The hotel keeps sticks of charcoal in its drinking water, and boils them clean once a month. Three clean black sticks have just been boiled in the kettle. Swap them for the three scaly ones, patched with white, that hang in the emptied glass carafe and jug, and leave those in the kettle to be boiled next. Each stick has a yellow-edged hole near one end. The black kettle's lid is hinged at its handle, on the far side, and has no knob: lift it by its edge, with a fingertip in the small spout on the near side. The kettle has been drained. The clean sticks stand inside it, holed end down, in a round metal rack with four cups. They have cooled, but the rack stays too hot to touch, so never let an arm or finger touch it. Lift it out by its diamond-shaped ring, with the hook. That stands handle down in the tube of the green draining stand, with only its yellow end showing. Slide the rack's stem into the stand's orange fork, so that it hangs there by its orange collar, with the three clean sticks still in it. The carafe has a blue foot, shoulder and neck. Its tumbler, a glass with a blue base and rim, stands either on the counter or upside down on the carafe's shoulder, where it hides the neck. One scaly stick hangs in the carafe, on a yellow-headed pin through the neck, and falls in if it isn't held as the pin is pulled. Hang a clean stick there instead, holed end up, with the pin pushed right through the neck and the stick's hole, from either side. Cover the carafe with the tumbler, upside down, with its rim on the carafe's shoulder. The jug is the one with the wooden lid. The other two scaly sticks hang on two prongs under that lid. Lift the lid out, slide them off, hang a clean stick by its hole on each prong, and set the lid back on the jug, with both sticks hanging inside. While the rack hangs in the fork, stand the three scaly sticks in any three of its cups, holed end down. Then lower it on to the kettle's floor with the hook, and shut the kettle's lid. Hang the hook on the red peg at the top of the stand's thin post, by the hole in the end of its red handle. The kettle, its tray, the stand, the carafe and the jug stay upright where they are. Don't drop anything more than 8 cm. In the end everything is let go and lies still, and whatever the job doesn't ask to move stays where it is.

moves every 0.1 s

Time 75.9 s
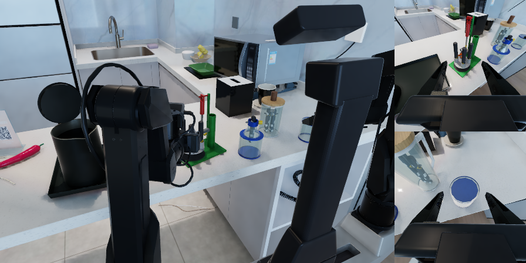C530 R612610469489550586599500513093 L490593416516521596599500483080

R501483494
R501489496
R501494499
R501497500
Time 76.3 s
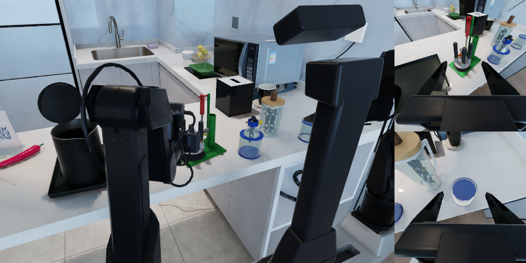C530 R612607468489549586599500513093 L490593416516521596599500483080

R501498501
R500498501
hold
hold
hold
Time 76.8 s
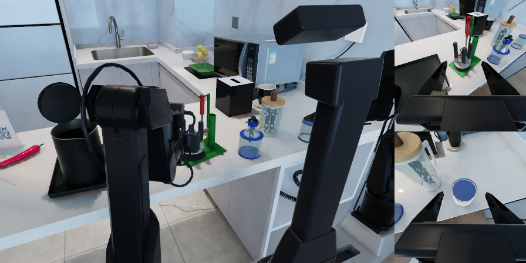C530 R612607468489549587599500513093 L490593416516521596599500483080

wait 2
R484499497497489498492 L511499513499503500495
R468498494495478495492 L523498526499506500495
R456492491495469495481 L535497537499508500489
R449490487495465495485 L542505541496509501491
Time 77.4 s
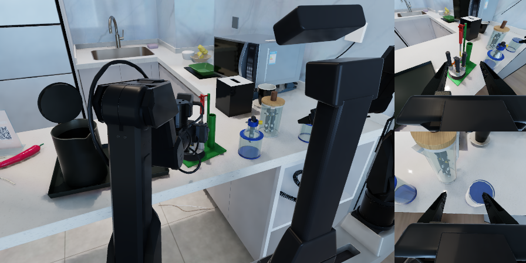C530 R599606464465557574589495546076 L499589425524520595597500476069

R449486484497464497479 L549508540494510502487
R449483481498463499485 L552509538494510502491
R453480478499464501479 L555509532494510502487
R455478477499465502485 L556511528494511502491
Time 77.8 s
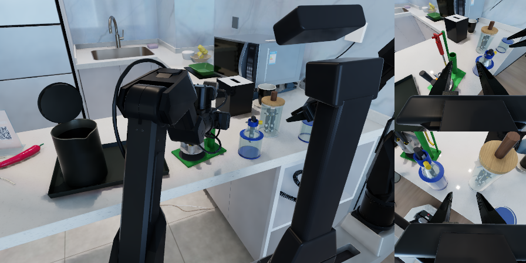C530 R579600456433559545553496585049 L518588438535525590593500463053

R456479476500466504479 L559512522494511503487
R455480476501466506486 L559514519494511503491
R461497483500476505488 L553515512494509503490
R467510491499486504494 L543516509495508503494
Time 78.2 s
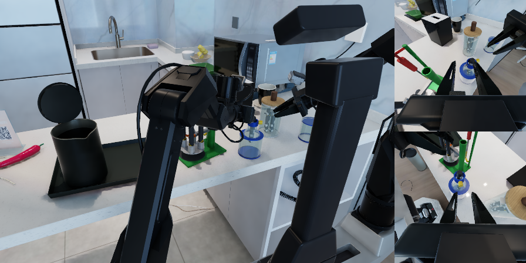C530 R563594448417553516516495599029 L539587443546530583587500451039

R478517495498493502500 L530515505496505502495
R487517497 L519514504496503502500
R494511499 L509514502497502502500
R497506498 L504512502
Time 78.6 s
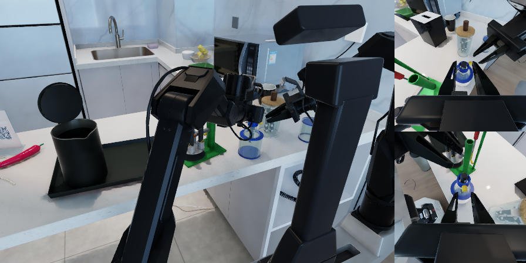C530 R558598447415552511512497599027 L545588444549532581585500448035

R499503499 L501512502
R499503499 L501511502
R499503499 L501511502
R500503499 L501511502
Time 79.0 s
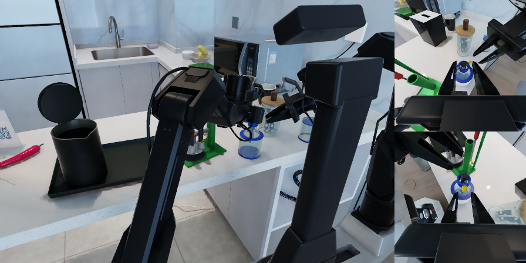C530 R558598447415552511512497599027 L545590444549533581585500448035

R500502499 L501509501
L500505501
L500502500
hold
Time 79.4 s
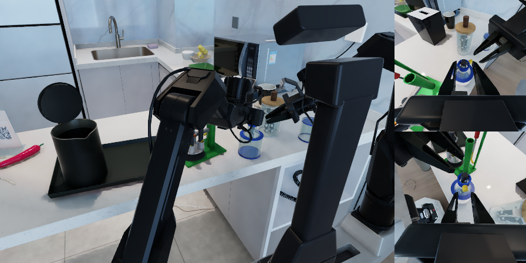C530 R558599447415552511512497599027 L545591444549534580585500448035

hold
R495505502501496499500 L503505506
R489511503501491499500 L507510512500499499500
R487512504500492500500 L508516514499499500495
R488510504499496500500 L508520512499499500495
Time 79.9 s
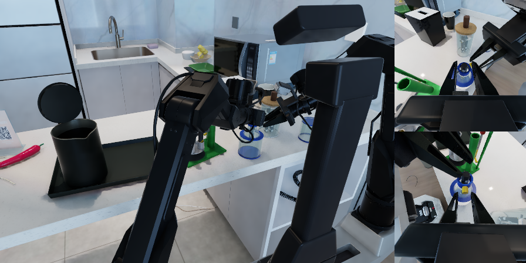C530 R555603448416553504504498600027 L548594448549533580585500448032

R492504502 L506516508499500500495
R496499501 L504513504
R499497501501500501472 L502506502
R499497501501500501473 L501502501
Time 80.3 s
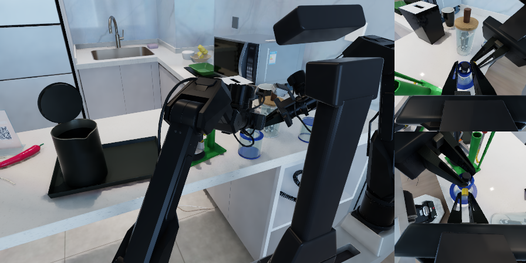C530 R554604448415553503502498600013 L549598450549535580585500448028

R500498501501500501487
R500498501501500501488
R500498501501500500488
R500499501501500500488
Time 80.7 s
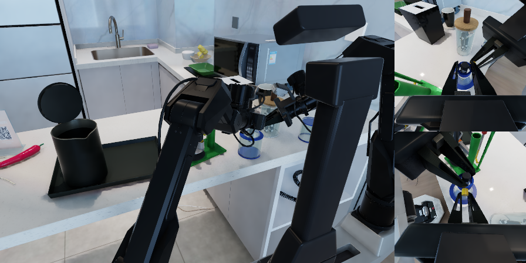C530 R554604448415553504502497600012 L549598450549534580585500448028

L500500500500500500472
L500499499500500500472
L500500500500500500485
L501500500500500500485
L501500499500500500485
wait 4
L499497500
L499495500
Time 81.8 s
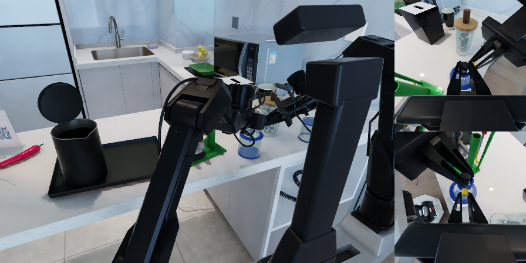C530 R553604448415553504502497600012 L549598450549534580585500448017

R502498500 L499495500
R503497501 L499496500
R508499500 L499496500
R512499500 L499496500
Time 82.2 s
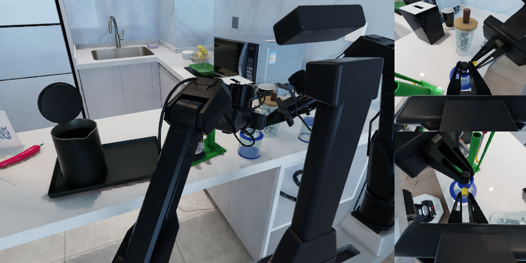C530 R555603448416553503502496600012 L549598450549534580585500447017

R515499500 L499497500
R515499500 L499498500
R514499500 L499498500
R514499500 L499498500
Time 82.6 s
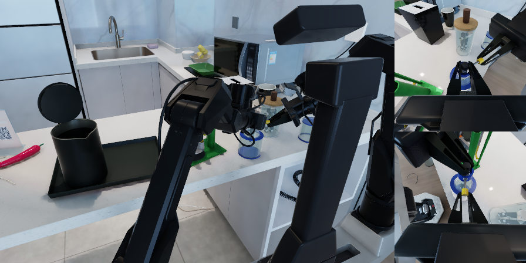C530 R561603448416553503502496600012 L549598450549535580585500447017

R511499500 L499498500
R508499500 L500498500
R504499500 L500486500
R502499500 L499476500
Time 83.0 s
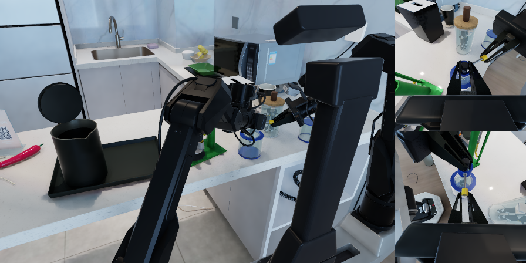C530 R563603448416553504502496600012 L549597449549537579585500447017

L499459500
L500450500503500498490
L500449501503500498490
L500451500
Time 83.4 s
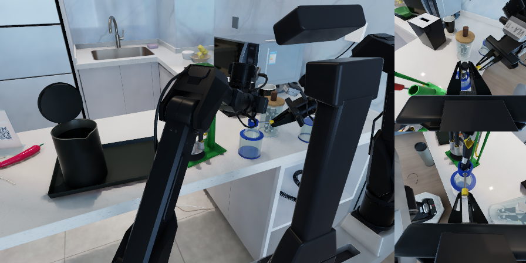C530 R563603448416553504502497600012 L549582450549536579585500448017

L500460500
L501466500
L501478500
L501487500
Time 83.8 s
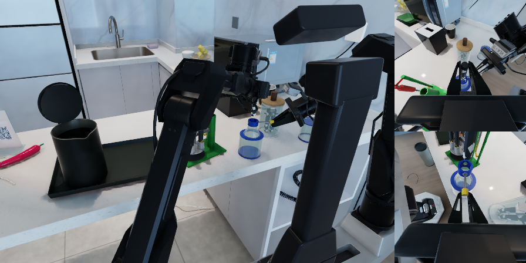C530 R563603448415553504502497600012 L549572450549534580585500448017

L502494499
L502497499
L502498499
L502499499
L502499499
L502499499
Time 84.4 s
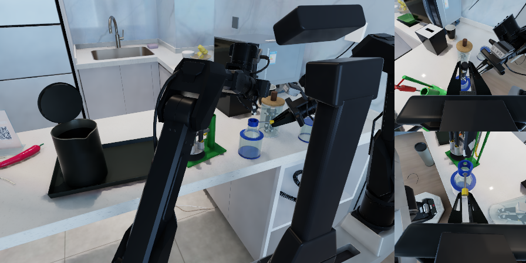C530 R563603448415553504502497600012 L549571450549534580585500448017

hold
hold
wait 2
R494501500
R489502500499499500490
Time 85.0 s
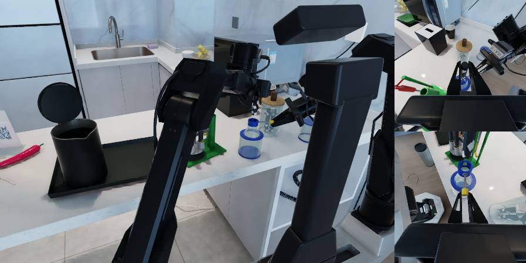C530 R563603448415553504503497600012 L549571450549534580585500447017

R486501500
R485501501
R486501502
R486501502
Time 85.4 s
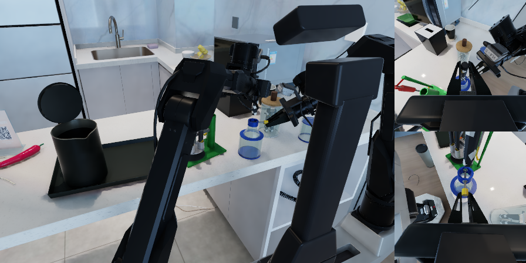C530 R558603448415553503502498600012 L549571450549534580585500447017

R486500502
R486500502
R491500502
R495501502
